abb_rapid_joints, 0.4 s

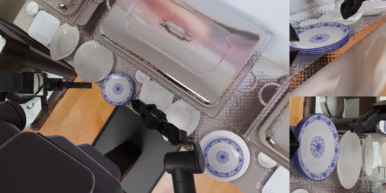R joints 14 -36 33 -121 1 11 49, 209 59 53, -3 90 -43, 100 3 0, 0. L joints 56 23 44 -119 -94 -70 24, 146 274 65, 51 -70 -50, -23 45 -86, 15. Camera 299 -114 862, -6 18 -98, 57 -80 -18
T_ROB_R: MoveAbsJ [13.9,-35.6,32.6,-120.5,1.4,10.8,49.4], vmax, fine, tool0;
T_ROB_R: g_MoveTo 0.0;
T_ROB_L: MoveAbsJ [55.7,22.8,44.5,-119.3,-94.1,-70.3,24.3], vmax, fine, tool0;
T_ROB_L: g_MoveTo 15.2;

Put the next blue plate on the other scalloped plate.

T_ROB_R: MoveAbsJ [12.2,-32.9,34.9,-118.0,3.0,11.0,49.3], vmax, fine, tool0;
T_ROB_L: g_MoveTo 16.2;
